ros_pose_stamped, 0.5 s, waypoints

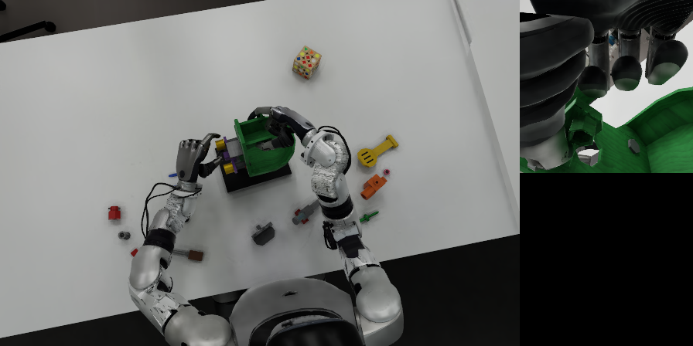R 375 2 216, -6 84 -54, -100 -9 -2, 49, tips -11 -71 135, -13 -134 134, 2 -77 89, 16 -82 84, 33 -86 75. L 398 89 122, 43 -82 -37, 73 8 68, 32, tips -6 74 134, -7 119 133, 3 80 84, 18 83 80, 32 84 73. Camera 136 38 864, 24 -4 -97, -17 -99 0
right_pose: {position: {x: 0.3746, y: 0.0023, z: 0.2162}, orientation: {x: -0.650, y: 0.588, z: 0.349, w: 0.331}}
right_gripper: {position: 0.0493}
right_thumb: {thumb_x: -0.0108, thumb_y: -0.0714, thumb_z: 0.1349}
right_index: {index_x: -0.0125, index_y: -0.1335, index_z: 0.1335}
right_middle: {middle_x: 0.0023, middle_y: -0.0774, middle_z: 0.0890}
right_ring: {ring_x: 0.0162, ring_y: -0.0816, ring_z: 0.0838}
right_little: {little_x: 0.0329, little_y: -0.0865, little_z: 0.0749}
left_pose: {position: {x: 0.3982, y: 0.0887, z: 0.1216}, orientation: {x: 0.676, y: 0.477, z: -0.074, w: 0.557}}
left_gripper: {position: 0.0320}
left_thumb: {thumb_x: -0.0056, thumb_y: 0.0744, thumb_z: 0.1342}
left_index: {index_x: -0.0075, index_y: 0.1193, index_z: 0.1330}
left_middle: {middle_x: 0.0034, middle_y: 0.0796, middle_z: 0.0839}
left_ring: {ring_x: 0.0178, ring_y: 0.0830, ring_z: 0.0802}
left_little: {little_x: 0.0320, little_y: 0.0838, little_z: 0.0734}

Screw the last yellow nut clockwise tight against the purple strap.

right_pose: {position: {x: 0.3718, y: 0.0042, z: 0.2152}, orientation: {x: -0.655, y: 0.584, z: 0.352, w: 0.326}}
right_gripper: {position: 0.0349}
right_index: {index_x: -0.0125, index_y: -0.1334, index_z: 0.1335}
right_ring: {ring_x: 0.0161, ring_y: -0.0816, ring_z: 0.0837}
left_pose: {position: {x: 0.3964, y: 0.0952, z: 0.1187}, orientation: {x: 0.627, y: 0.584, z: -0.217, w: 0.469}}
left_gripper: {position: 0.0391}
left_index: {index_x: -0.0077, index_y: 0.1203, index_z: 0.1331}
